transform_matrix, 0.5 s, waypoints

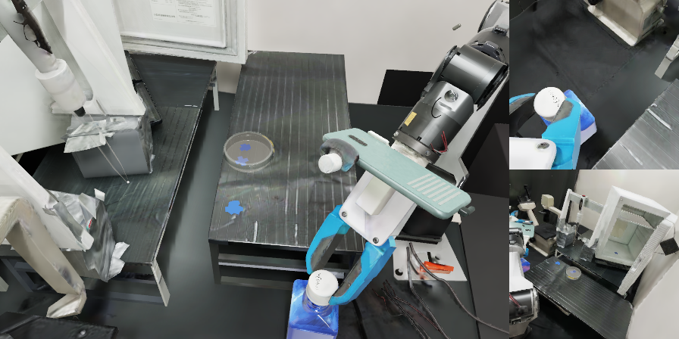R 194 264 52, 49 49 -72, 70 -71 0, 37. Camera 255 537 540, 9 -68 -72, -99 -14 0
matrix: 0.513 0.703 0.494 0.194 0.501 -0.712 0.492 0.264 0.697 -0.005 -0.717 0.052; gripper: 0.037

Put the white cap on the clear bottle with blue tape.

matrix: 0.514 0.696 0.500 0.195 0.497 -0.718 0.488 0.260 0.699 -0.003 -0.715 0.034; gripper: 0.000
